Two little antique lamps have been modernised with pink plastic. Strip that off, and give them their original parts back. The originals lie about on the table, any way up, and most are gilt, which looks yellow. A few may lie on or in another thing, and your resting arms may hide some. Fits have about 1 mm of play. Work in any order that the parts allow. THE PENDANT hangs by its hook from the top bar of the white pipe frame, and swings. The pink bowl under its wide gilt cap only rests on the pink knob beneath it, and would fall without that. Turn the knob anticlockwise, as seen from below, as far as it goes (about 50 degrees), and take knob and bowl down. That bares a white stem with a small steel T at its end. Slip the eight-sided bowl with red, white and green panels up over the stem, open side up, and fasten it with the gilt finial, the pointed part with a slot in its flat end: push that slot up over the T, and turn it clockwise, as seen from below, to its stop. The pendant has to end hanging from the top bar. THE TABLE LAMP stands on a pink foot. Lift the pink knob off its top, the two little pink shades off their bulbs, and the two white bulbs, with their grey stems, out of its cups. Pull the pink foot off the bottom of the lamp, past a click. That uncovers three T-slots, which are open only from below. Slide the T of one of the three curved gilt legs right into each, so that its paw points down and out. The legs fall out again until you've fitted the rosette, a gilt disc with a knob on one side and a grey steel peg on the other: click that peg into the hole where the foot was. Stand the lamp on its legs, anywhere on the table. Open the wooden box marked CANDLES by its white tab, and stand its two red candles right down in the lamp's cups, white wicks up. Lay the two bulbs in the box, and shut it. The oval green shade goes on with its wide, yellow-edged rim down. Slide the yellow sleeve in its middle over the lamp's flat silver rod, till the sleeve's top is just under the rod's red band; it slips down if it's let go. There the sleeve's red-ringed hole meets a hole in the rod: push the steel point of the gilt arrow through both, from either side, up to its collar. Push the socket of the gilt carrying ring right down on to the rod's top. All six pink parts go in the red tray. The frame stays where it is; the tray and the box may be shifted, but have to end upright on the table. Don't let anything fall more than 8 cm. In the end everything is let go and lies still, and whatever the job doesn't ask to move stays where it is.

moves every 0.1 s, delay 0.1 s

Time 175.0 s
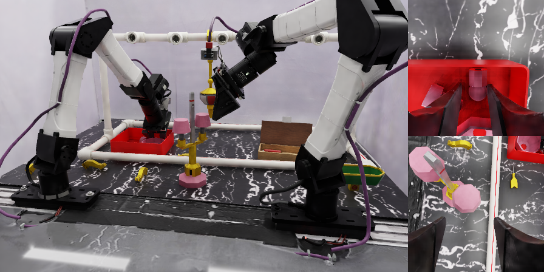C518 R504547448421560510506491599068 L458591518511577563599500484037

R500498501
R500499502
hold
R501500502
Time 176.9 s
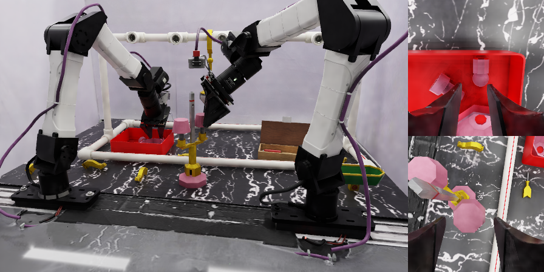C518 R497553448423564499498499600068 L456585516508580559599502484037

R498500498 L505474509506499497500
R498499498 L505476509505499497500
R498499498 L505476510505499497500
R498499498 L505476510506499497500
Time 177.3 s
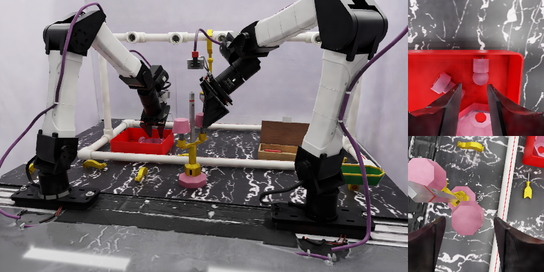C518 R497553449423564498498500600068 L456585515508580559599502484037

R499499498 L505477510506499497500
R499499499 L503485506504500498500
L502494503
hold
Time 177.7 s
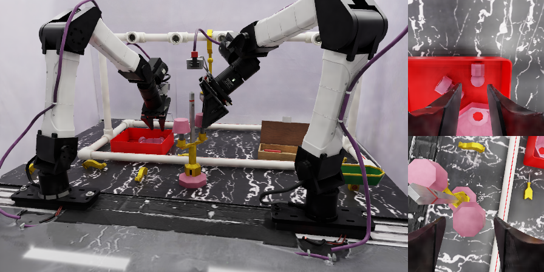C518 R497553448423564498497500600068 L458578518511577563599500484037

L499505499
L499505499
L499505499
L500505499
L499505499
L499504499
L500504499
L500504499
L500504499
L500504499
L500504499
L500504499
L500503499
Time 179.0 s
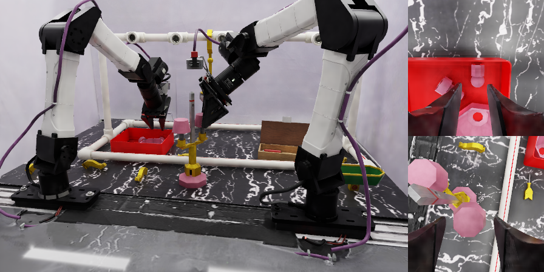C518 R497553448423564498497500600068 L458578518510577563599500484037

hold
hold
hold
R500500500500500500460
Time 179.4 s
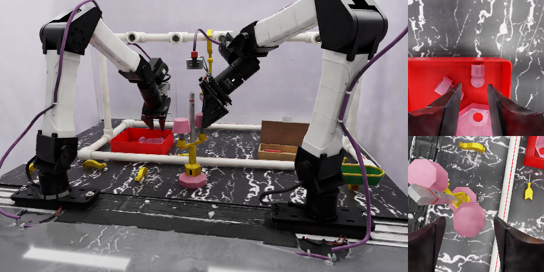C518 R497553448423564498497500600068 L458578518510577563599500484037

R500500500500500500460
R500500500500500500471
R500500500500500500484
R500500500500500500484
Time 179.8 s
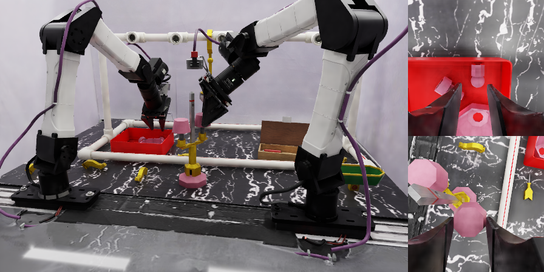C518 R497553448423564498497500600045 L458578518510577563599500484037

R500500500500500500484
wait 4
R502496498499500499490 L498489501501499501500
R503491495497500498490 L496478502502499502500
R504485494497500498490 L480474489504498503500
R504481493497500498490 L467468478506497503500
R504478493497500498490 L452469466507496503500
R505475493497500498490 L441474462507495502500
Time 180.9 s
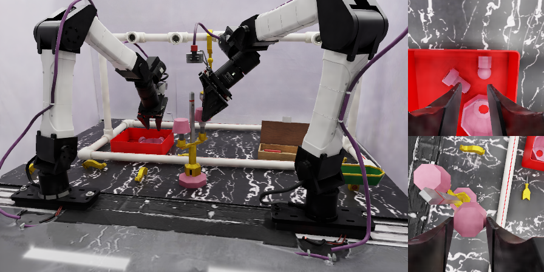C518 R497548448423564497497500600045 L453576514507577563599503485037

R504472494497500498490 L433480470506492501500
R504472494496500498490 L430487477505490501500
R505473493496501497490 L430485486506489498500
R505476493495501497490 L432483490506488496500
